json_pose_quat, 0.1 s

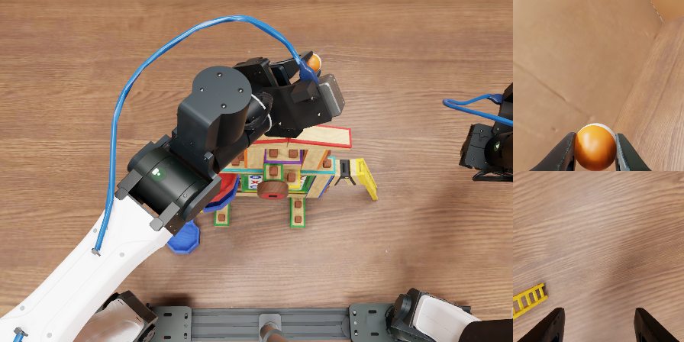R 275 -350 226, 30 -10 -95, -29 -96 0, 44. L 328 -36 416, 71 -67 -21, -62 -45 -65, 25. Camera 26 42 910, 31 -2 -95, -1 -100 2
{"right": {"position": [0.275, -0.350, 0.226], "rotation": [0.026, 0.976, -0.146, 0.158], "gripper": 0.044}, "left": {"position": [0.328, -0.036, 0.416], "rotation": [0.010, 0.574, -0.527, 0.627], "gripper": 0.025}}

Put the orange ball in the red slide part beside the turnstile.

{"right": {"rotation": [0.027, 0.976, -0.146, 0.158], "gripper": 0.045}, "left": {"position": [0.351, -0.006, 0.422], "rotation": [-0.067, 0.567, -0.552, 0.607], "gripper": 0.000}}
